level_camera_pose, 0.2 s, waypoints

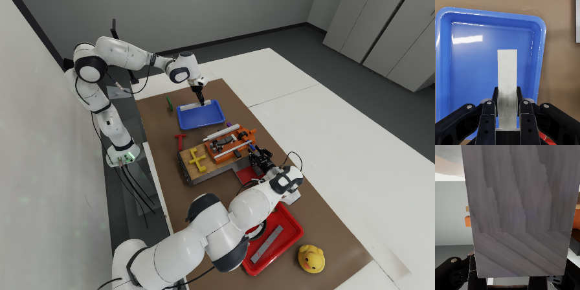R 203 822 605, -47 1 88, -88 -1 -47, 47. L -107 789 971, 17 98 3, 36 -3 -93, 25. Camera 951, 0 79 61, 100 0 0
R551706401453501588412499453047 L473697493517598503536497407025

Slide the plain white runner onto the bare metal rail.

R550704401453499589411499453046 L473691486516598507538500408000
